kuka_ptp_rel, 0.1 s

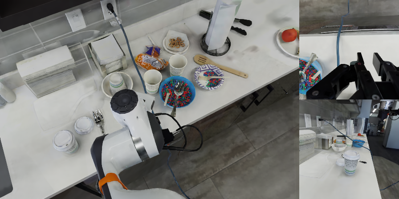R joints 5 -17 11 -140 -7 127 -4, 450 107 217, 9 -13 -99, -39 91 -16, 23. Camera 169 91 1052, 45 0 -89, -1 -100 0

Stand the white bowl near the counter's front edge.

PTP_REL {A1 0.16, A2 1.77, A3 0.68, A4 1.00, A5 -1.70, A6 1.16, A7 -0.02}
GRIP(24.0)
